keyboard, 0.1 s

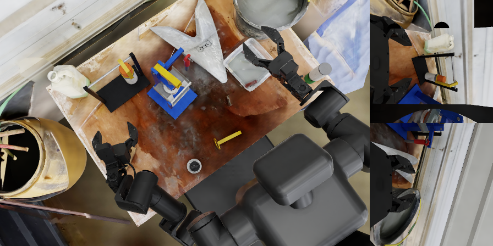R 236 964 427, -59 18 79, 74 -26 62, 75. L -271 1087 128, -25 56 79, 95 0 30, 108. Camera 1210, 0 99 12, 100 0 0

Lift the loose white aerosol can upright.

R> d10 f4 s7 i3 l3
